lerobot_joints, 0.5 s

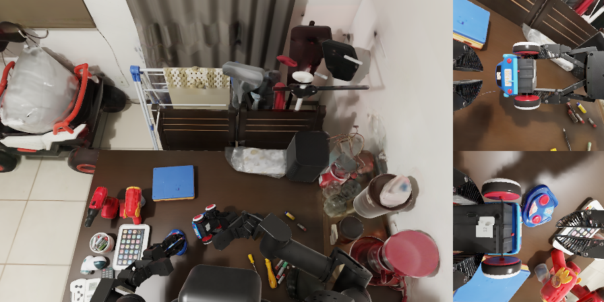R joints -25 -36 61 -117 29 18 47, 342 73 138, 19 67 -72, 74 38 55, 59. L joints 52 29 10 -136 -26 1 -34, 274 184 161, 61 -52 -59, -79 -34 -51, 11. Camera 72 -22 1327, 45 2 -89, 2 -100 -2
{"right_j1.pos": -24.6, "right_j2.pos": -36.4, "right_j3.pos": 61.1, "right_j4.pos": -117.1, "right_j5.pos": 29.4, "right_j6.pos": 17.9, "right_j7.pos": 46.9, "right_grip.pos": 56, "left_j1.pos": 52.5, "left_j2.pos": 29.2, "left_j3.pos": 10.1, "left_j4.pos": -136.5, "left_j5.pos": -26.2, "left_j6.pos": 0.6, "left_j7.pos": -33.9, "left_grip.pos": 11}

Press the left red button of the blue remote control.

{"right_j1.pos": -24.6, "right_j2.pos": -36.4, "right_j3.pos": 61.1, "right_j4.pos": -117.1, "right_j5.pos": 29.4, "right_j6.pos": 17.9, "right_j7.pos": 46.9, "right_grip.pos": 17, "left_j1.pos": 49.8, "left_j2.pos": 34.2, "left_j3.pos": 13.9, "left_j4.pos": -134.5, "left_j5.pos": -25.7, "left_j6.pos": 8.7, "left_j7.pos": -43.1, "left_grip.pos": 10}
